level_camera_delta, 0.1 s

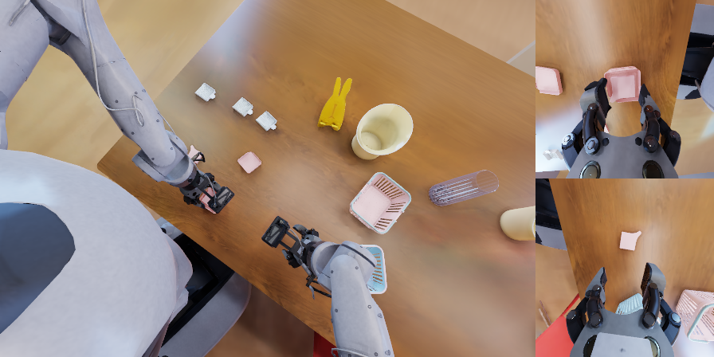R 76 746 14, -34 91 25, 58 0 81, 65. L -171 786 144, 26 94 -22, -63 -1 -78, 50. Camera 847, 1 97 25, 100 -1 0

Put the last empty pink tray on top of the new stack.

R500500500500500500501 L500500500500500500506
